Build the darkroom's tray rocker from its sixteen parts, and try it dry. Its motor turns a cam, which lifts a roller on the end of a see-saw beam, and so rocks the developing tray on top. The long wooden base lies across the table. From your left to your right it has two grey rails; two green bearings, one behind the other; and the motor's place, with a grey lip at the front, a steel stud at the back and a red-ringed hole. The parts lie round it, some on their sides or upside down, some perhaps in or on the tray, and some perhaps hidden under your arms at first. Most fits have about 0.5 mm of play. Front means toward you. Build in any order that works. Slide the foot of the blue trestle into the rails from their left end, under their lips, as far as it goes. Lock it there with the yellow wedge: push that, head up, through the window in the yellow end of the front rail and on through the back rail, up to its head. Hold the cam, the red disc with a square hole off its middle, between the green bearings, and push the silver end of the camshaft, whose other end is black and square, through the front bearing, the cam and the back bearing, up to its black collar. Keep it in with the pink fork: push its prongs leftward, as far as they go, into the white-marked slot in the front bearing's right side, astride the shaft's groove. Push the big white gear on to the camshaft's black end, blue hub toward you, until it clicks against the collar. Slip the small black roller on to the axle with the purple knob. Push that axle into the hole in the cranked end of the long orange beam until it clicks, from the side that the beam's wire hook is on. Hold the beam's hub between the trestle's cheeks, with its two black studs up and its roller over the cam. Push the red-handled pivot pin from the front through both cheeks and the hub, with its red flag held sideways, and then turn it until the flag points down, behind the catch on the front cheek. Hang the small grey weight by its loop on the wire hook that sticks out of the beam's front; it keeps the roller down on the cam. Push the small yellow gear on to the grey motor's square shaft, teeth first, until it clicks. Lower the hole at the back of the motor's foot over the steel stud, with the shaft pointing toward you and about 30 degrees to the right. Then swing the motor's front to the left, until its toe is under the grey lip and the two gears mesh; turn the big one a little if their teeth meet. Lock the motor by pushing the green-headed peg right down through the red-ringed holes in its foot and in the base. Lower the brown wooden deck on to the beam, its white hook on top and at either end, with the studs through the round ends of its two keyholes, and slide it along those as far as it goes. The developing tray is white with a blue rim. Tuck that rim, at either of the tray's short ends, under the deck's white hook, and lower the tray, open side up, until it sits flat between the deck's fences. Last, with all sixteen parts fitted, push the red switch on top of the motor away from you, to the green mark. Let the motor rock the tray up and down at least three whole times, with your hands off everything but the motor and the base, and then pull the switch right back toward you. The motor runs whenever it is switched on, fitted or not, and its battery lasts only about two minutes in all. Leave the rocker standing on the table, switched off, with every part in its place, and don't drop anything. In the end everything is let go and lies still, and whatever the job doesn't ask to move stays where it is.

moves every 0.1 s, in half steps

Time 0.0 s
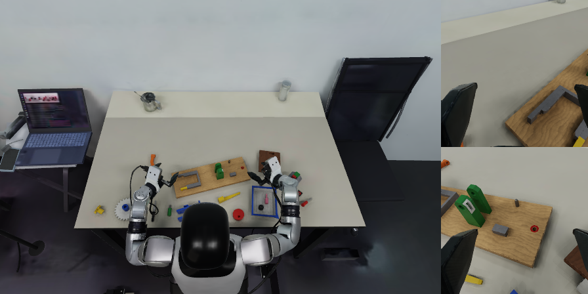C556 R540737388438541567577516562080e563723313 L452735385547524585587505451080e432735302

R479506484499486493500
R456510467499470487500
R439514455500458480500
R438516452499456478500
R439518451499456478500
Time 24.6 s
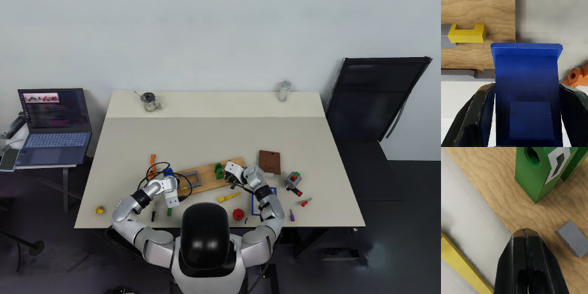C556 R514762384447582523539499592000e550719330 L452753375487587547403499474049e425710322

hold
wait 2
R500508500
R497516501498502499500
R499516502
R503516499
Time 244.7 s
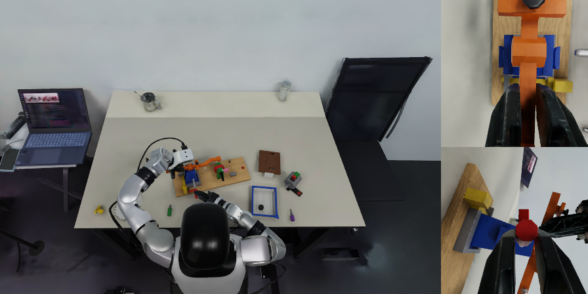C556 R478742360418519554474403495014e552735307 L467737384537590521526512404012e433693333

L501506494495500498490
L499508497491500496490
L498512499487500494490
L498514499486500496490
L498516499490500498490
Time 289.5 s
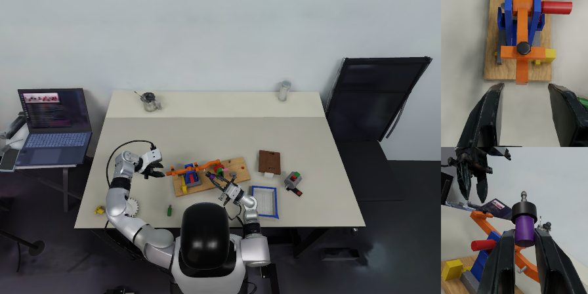C556 R494725371417475550556460573014e536741303 L448733378563576516525500403035e424698324

L496514505
L497512503
L497508503
L497506501
L497506501
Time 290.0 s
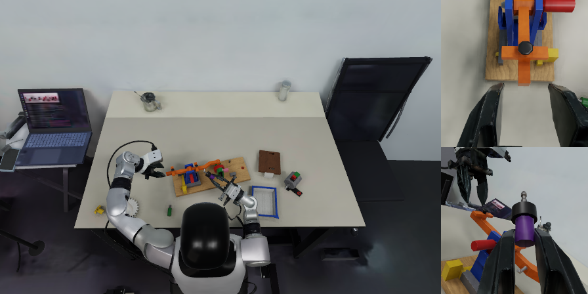C556 R494725371417475550556460573014e536741303 L448734379563576516525501403035e424698325

L496504500
L496504500
L497504501
hold
hold
hold
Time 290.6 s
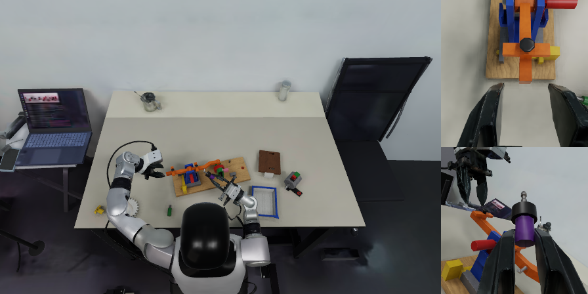C556 R494725371417475550556460573014e537741303 L447734379562577517525501403035e424698325

hold
Re529494504
Re557484510
Re571474517
Re568466524
Re570458529
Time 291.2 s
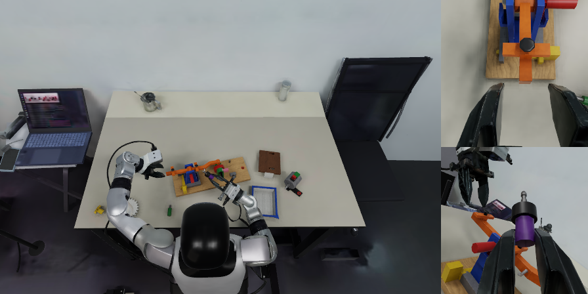C556 R493725370416475548554458573015e546738306 L447734379562577517525501403035e424698325

R505506502e563456531
R507506503
R513508506496506498490
R514506508499506497490
R512502508
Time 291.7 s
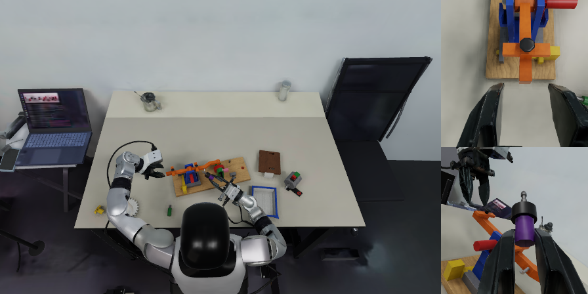C556 R494726370416476549555459573015e553734309 L447734379562577516525501403035e424698325

R506500505
R505500502
hold
hold
hold
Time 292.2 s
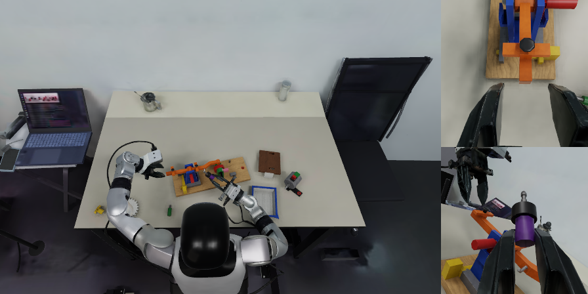C556 R494726371417476550555459572015e554733309 L447734379562577516525501403035e425699325

hold
R506506507487508499490 L508514501
R510512511476516500490 L516526503
R512516512470520499490 L518534504
R512516512467520500490 L521534503
R514516513468520499490 L518528504
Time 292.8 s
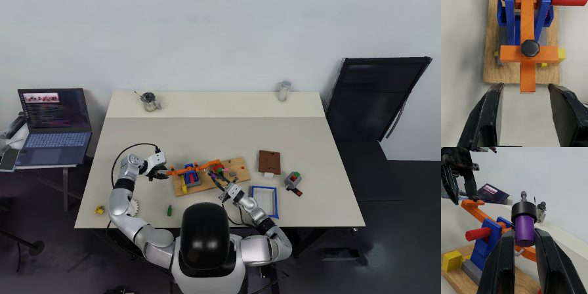C556 R497728373423486563564471572015e557732306 L450740380562577517525501403035e425701325

R514516513467522500490 L516522503
R518518515468522499490 L508514501498498499464
R517518512468522499490 L503508499498498499464
R518518513468522499490 L501504498498498499478
R517518510467522500490 L499504497497500501489
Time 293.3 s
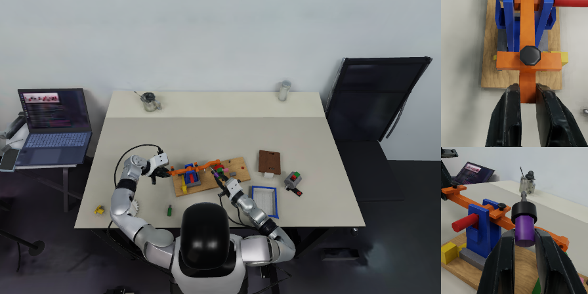C556 R500732376435503576575488565015e559730305 L452742380562577517525501403012e426702326

R519520511466522498490 L499504497497500501489
R517518510466522498490 L499504497497500501489
R517518512468522499490 L501508498501498494490
R517518512468522499490 L501512498503496488490
R517518510468522499490 L502516496504496482490
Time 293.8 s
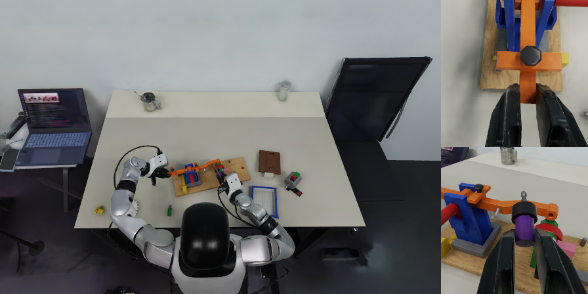C556 R503736379448523582585502553015e558730308 L452743380565574519527501404012e425703325

R517518510468522499490 L502516496504496482490
R517518510468522499490 L502516496506496481490
R517518510468520499490 L503514497506496483490
R513512506478512499490 L503510497503498488490
R511512509483510499490 L501508498501498492490
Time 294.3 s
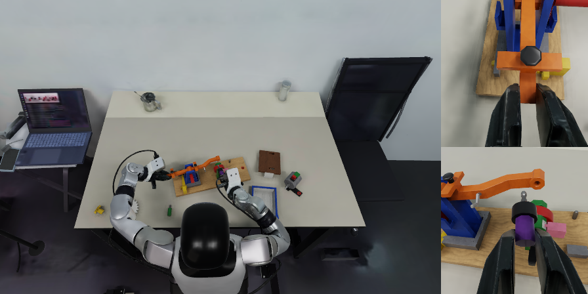C556 R506738380458539582591511541015e556730313 L453745380572566523529501404012e425707323

R509510515487510499490 L501508498501498492490
R505508518487510499490 L501508498501498492490
R508508517487510499490 L501508498501498492490
R508508517487510499490 L501508498501498492490
R506506511491506500490 L501506498501498494490
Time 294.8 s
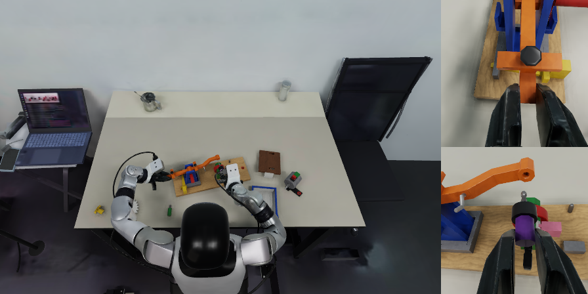C556 R506740384464548580593514533015e553729317 L453746379575561524530501405012e425709323

R505504504496504500490 L499504497
R504502502 L499504497
R503498503
hold
hold
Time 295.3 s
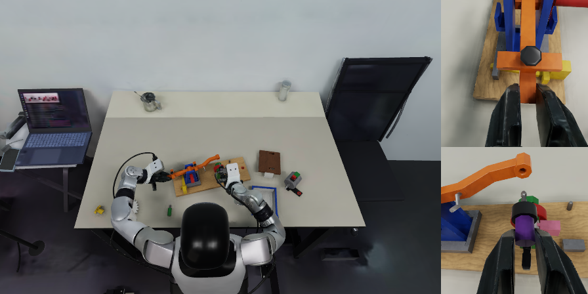C556 R507741384465549580594515532015e552729317 L453747379576560525531501405012e425709323

hold
hold
hold
R500494504
R499488508
R496486509500502500490
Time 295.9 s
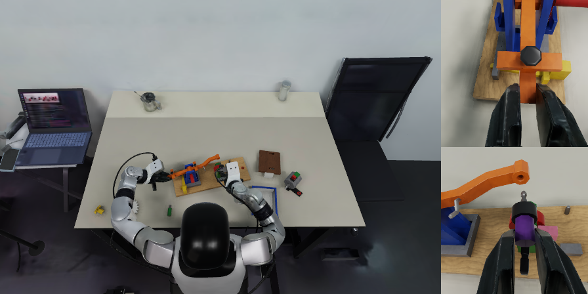C556 R507739385466548581594514531015e552729318 L453747379576560525531501405012e425709323

R495486506499504502490
R495492506
R496498509
R497502507
R498502504
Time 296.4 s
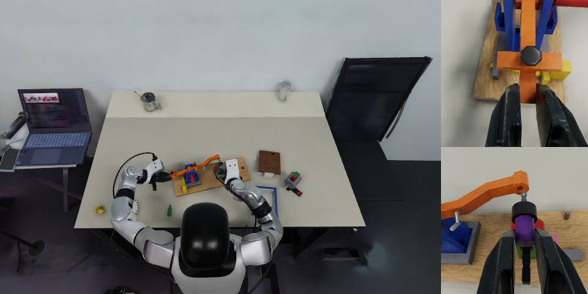C556 R506738387467548581594515529015e551728320 L453747379576560525531501405012e425709323

hold
hold
hold
R496500500
R496500500
R495500502
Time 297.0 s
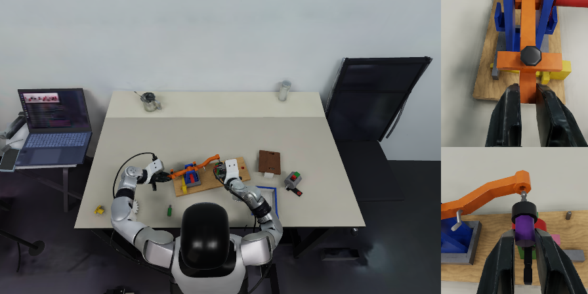C556 R506738387467548581594515530015e550728321 L453747379576560525531501405012e425709323

R495500502
R497498501
R498500499
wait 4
R501498503
R501498503
R500498504
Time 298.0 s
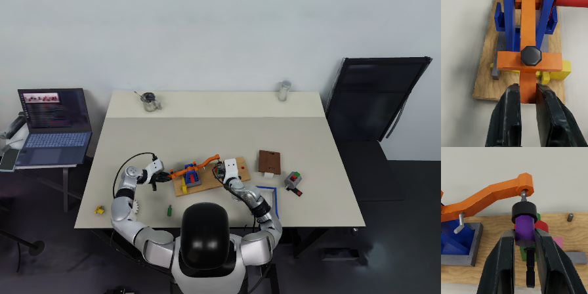C556 R505737387467548581594515530015e550728321 L453747379576560525531501405012e425709323

R501500507
R501500507
R499502506
R498502505
R498500505
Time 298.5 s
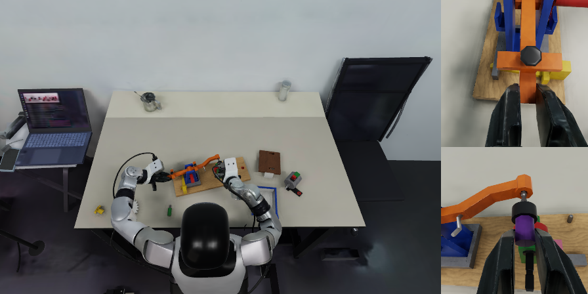C556 R505738388467549581594515530015e549728322 L453747379576560525531501405012e425709323

R499500508
R499498508
R498496510
R498496510
R499496508
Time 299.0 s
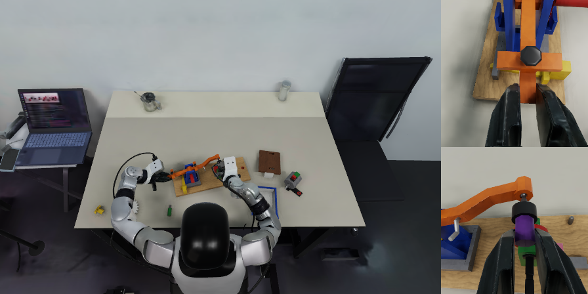C556 R505738390467549581594515530015e549727323 L453747379576560525531501405012e425709323

R500496504
R499496502
R499496502
R499496502
R499496502
R499496502
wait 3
R498498504
R498496505
R499498506
R499498506
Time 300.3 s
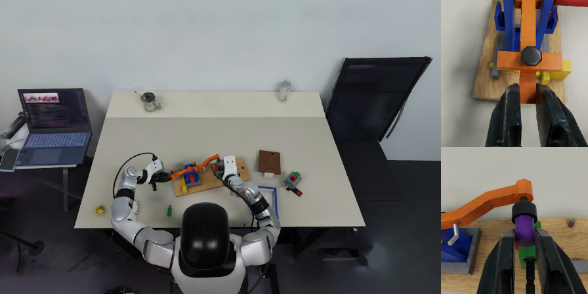C556 R504738390467549581594515530015e548727324 L453747379576560525531501405012e425709323

R499498506
R499498506
hold
hold
hold
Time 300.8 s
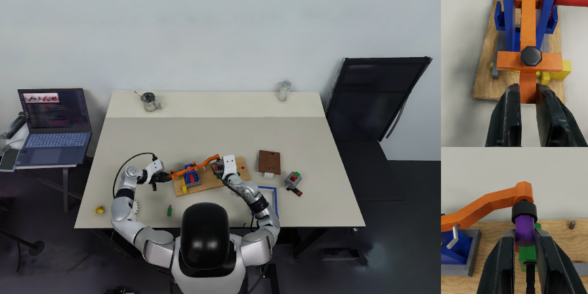C556 R504738391466549581594515530015e548727324 L453747379576560525531501405012e425709322

hold
R501500503
R500500504
R499500506
R499500506
R499500506
R499500506
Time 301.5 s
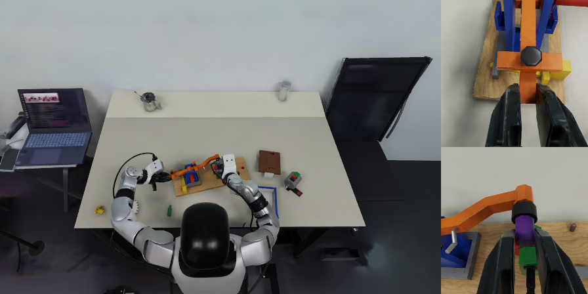C556 R503738392466549581594515530015e548726325 L453747379576560525531501405012e425709322

R499500506
R499500506
R499502506
R499502508
R499502506
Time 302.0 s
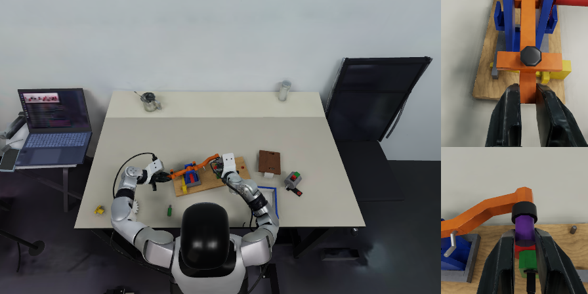C556 R503738393466549581594515530015e547726326 L453747379576560525531500405012e425709323

R500502504
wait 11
R501504503
R500504504
R499504506
R501506507
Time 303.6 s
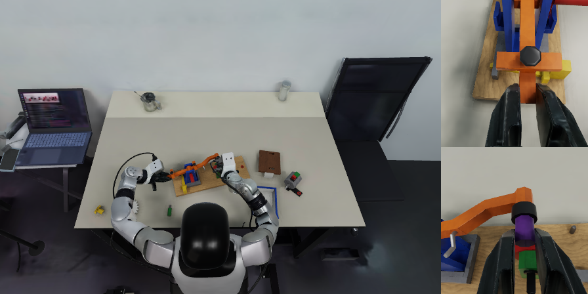C556 R503738394466548581594515531015e547726326 L453747379576560526532501405012e425709323

R502506505
R501506503
R502504501
R502504501
R502504501
R502504501
R502504501
R502504501
R502504501
R502504501
R502504501
R502504501
R502504501
R502504501 L500500500500500500523
R502504501 L500500500500500500523
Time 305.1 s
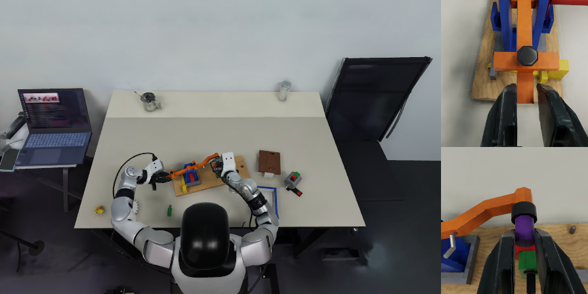C556 R503738395466548581594515531014e547726326 L453747379576560524530500405023e425709322

R502504501 L501500503500498500517
L498498510
L499498508
L498498505
L498498504
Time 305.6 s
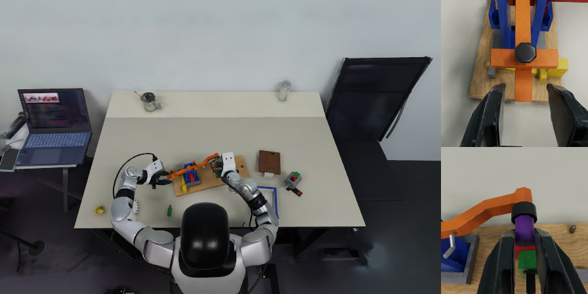C556 R503738395466548581594515530014e547726326 L453747379576561524531500405033e425709322

L486486498
L471472491
L456460487
L452454485
R503502497500504500490 L477470463508490493500
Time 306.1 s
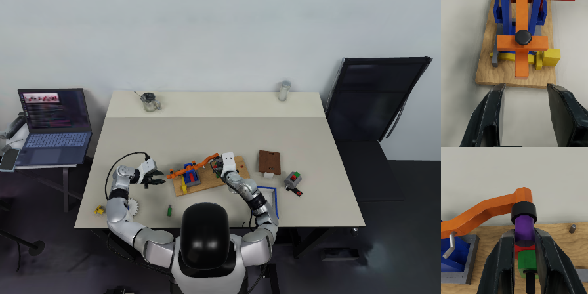C556 R503738395466549581594515530014e547726326 L445743376575561526533500405033e422706319

R503504493500508500490 L504488443512480488500
R506504492500508500490 L524494441510482487500
R505510494500506500490 L554488452515484481500
R505516494 L547488455520476480500
R507522494500506500490 L546494451521470479500
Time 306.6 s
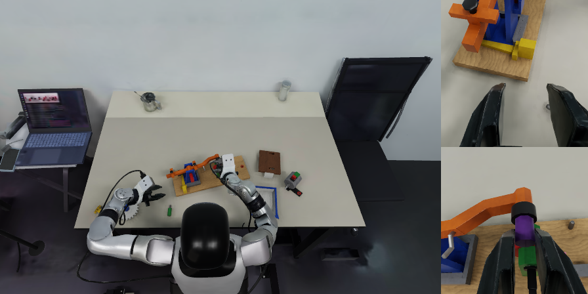C556 R503739394469548582595516527014e546727325 L448745362572554543550502413033e415700302

R507524494 L550490461524468476500
R506522496 L545488474524468476500
R505520498 L540496479521468479500
R503522497 L534502487520468480500
R503524497 L535508490517468481500
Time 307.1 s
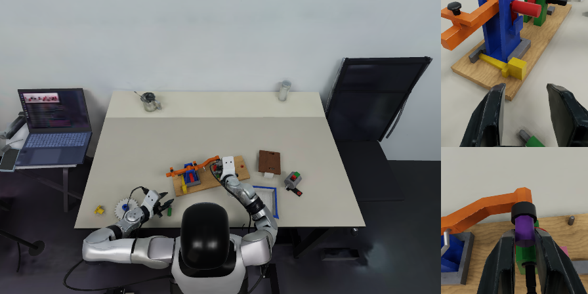C556 R503742394470547583595516525014e546729323 L456745358564535569572504431033e414699296

R503524497 L534510498515468482500
R503522497 L530510502513472486500
R504518495 L521510503509480491500
R504514495 L514512502505486494500
R504512495 L514510504502490495500
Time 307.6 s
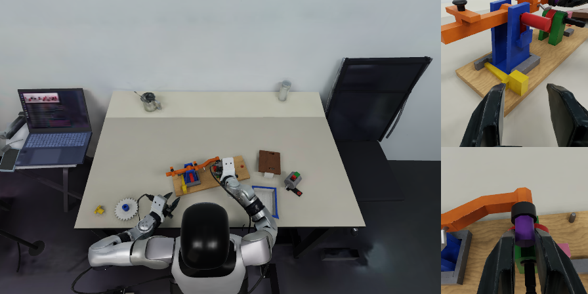C556 R503744394470547583595516525014e546730322 L460746360552522582584502446033e415709294

R504512495 L513508506504492495500
R504512495 L511510505503492497500
R504512495 L511510505503490497500
R503508497 L513510506502492496500
R503508497 L509508500
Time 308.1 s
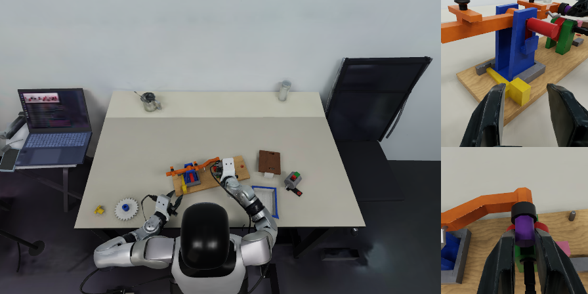C556 R504745393470547583595516525014e546730322 L462747363546517587588500453033e417715295

R503506497 L507508494
R501504498 L503506493
L506504492
L506504492
L506504492
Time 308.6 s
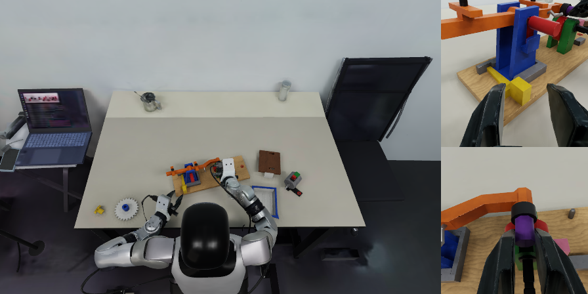C556 R504745393471548583596516525015e546730322 L462748363546518587588501453033e417715295

L505502494
L504502495
L503500497
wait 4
R502500501
R503502503
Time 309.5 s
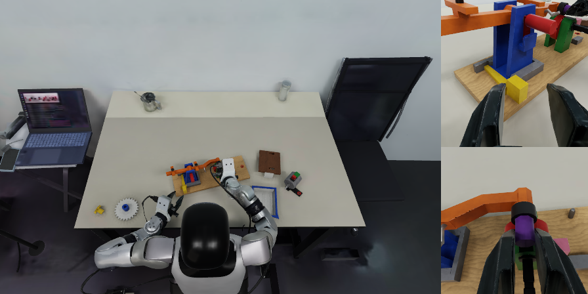C556 R504746393471548583596516525015e546730322 L463748362546518587588500453033e417715294

R503502503500502500516
R504500502500502500516
R504498502500502500513
R496498498
R496498500
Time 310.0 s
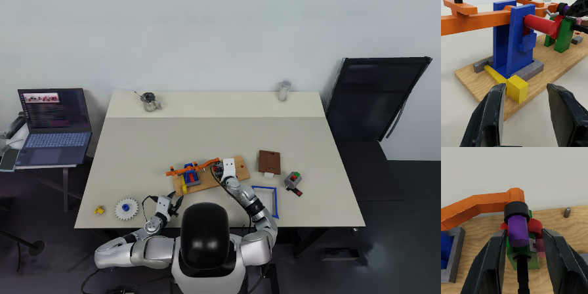C556 R505746394473548583596515523029e546730322 L463748362546518587588500453033e417715294

R496498500
R496498498
R503488484
R509480467
R514474454
R514472449
R508486453499484497516
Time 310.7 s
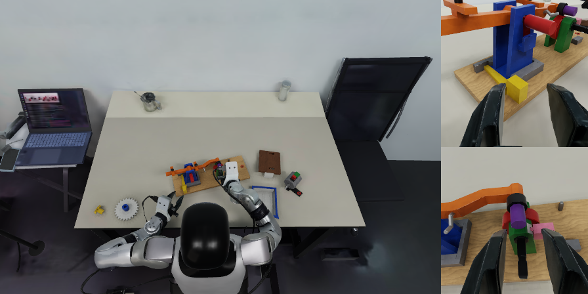C556 R507742387472548583596515523029e549730319 L463748362546518587588500453033e417715294

R507502455499468493516
R502512457498458490509
R502514457498456490500
R500516456497456492500
R505518456496458489500
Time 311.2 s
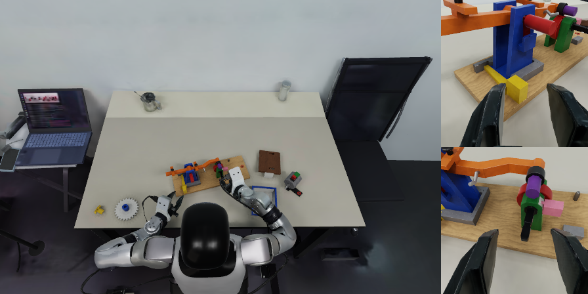C556 R509743378451551571585509552044e561724314 L463748362546518587588500453033e417715294

R505518456496458489500
R505518456498458490500
R508518458498458490500
R506518457498458490500
R508518458499458488500
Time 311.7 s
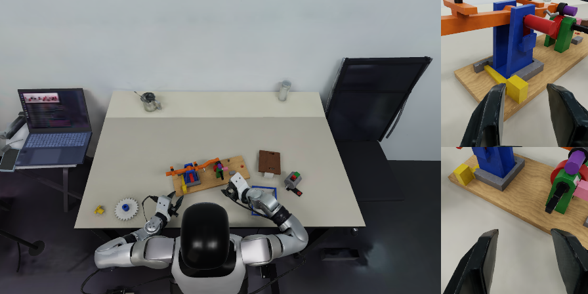C556 R509745368435556551564504577044e567717310 L463748362546518587588500453033e417715294

R512520459499458488500
R514520458499460488500
R514520458499460488500
R514520458499460488500
R516522459497460488500
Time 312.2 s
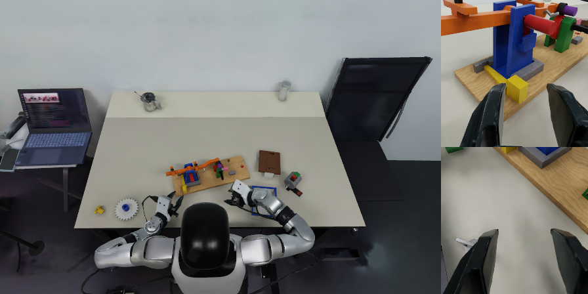C556 R511748358426561528536501593044e570712309 L463748362546518587588500453033e417715294

R515518461499460488500
R516518459499458488500
R516520459499458488500
R517520462499462488500
R513516475498476490500
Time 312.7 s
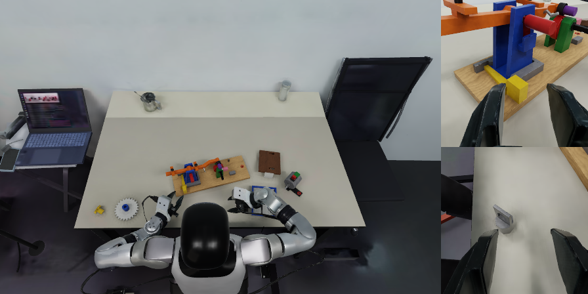C556 R512751350425566504506500600044e571710310 L463748362547518587588500453033e417715294

R508518482499484493500
R501518487498488495500
R500520489498490495500
R500518491498492495500
R500518491500494496500
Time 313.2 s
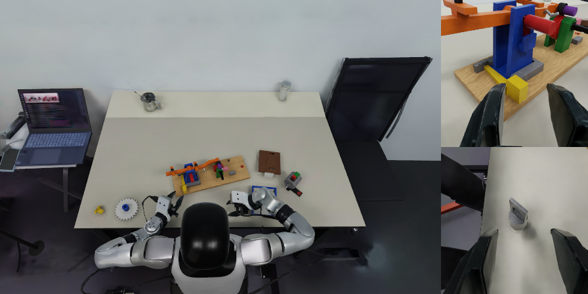C556 R511754347427569497496500600044e570711311 L463748362547518587588500453033e417715294

R499516493500494496500
R499516493499492497500
R501512494
R503510497
R506506501
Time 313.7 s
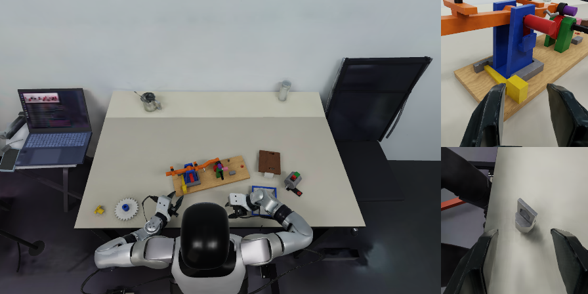C556 R510756345428569493491500600044e569712312 L463748362547518587588500453033e417715294

R506504501
R506504501
R506504501
R506504501
R504504500
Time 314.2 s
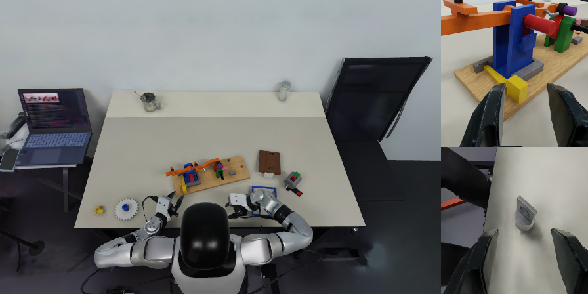C556 R511756345428569493491501600044e569713312 L463748362547518587588500453033e417715294

hold
hold
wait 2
R491514500501502498500
R484526502502502496500
R481528503
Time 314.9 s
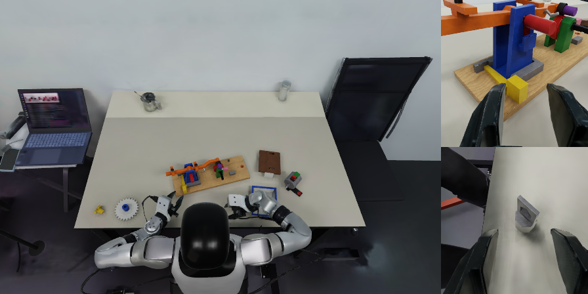C556 R509759345429570494492501600044e568714312 L463748362547518587588500453033e417715294

R484526502
R486520502
R486518502
R486514502
R486512502
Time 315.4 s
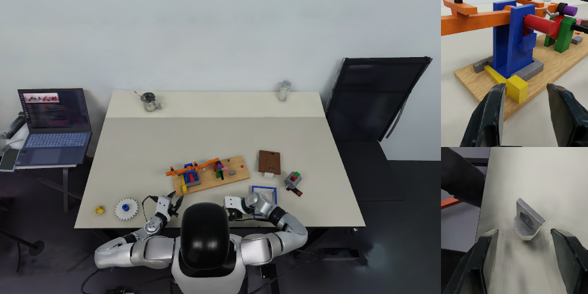C556 R506763345430571494492501600044e566717313 L463748362547518587588500453033e417715294

R487512501503500499500
R487512501
R490508502
R493504501
hold
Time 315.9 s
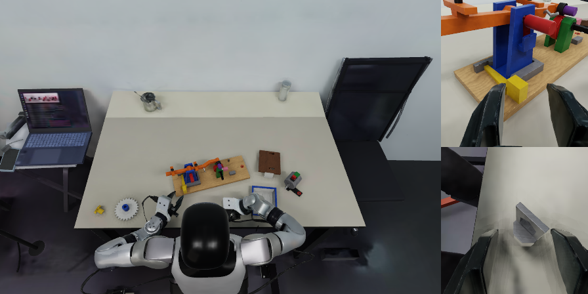C556 R505765345430571495493500600044e565719313 L463748362547518587588500453033e417715294

R496498500500500500460
R496498500500500500460
R495498502502500501469
R496498500502498501480
R497498501502498501480
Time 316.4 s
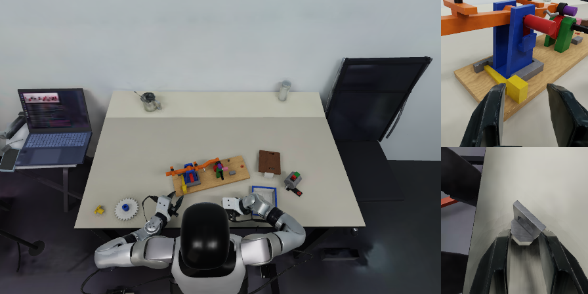C556 R505766345430572495493500600021e565719314 L463748362547518587588500453033e417715294

R498498499502498501480
hold
hold
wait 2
R493470516500512500490
R486442531498524499490
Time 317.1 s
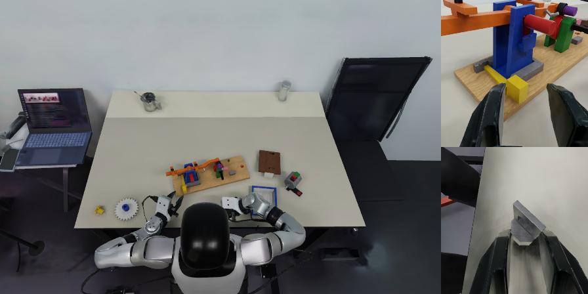C556 R504763346430572497495499600021e565718314 L463748362547518587588500453033e417715294

R478440549497536501490
R475460557497544501490
R476478564496548500490
R478480564496550498490
R479482565496550498490
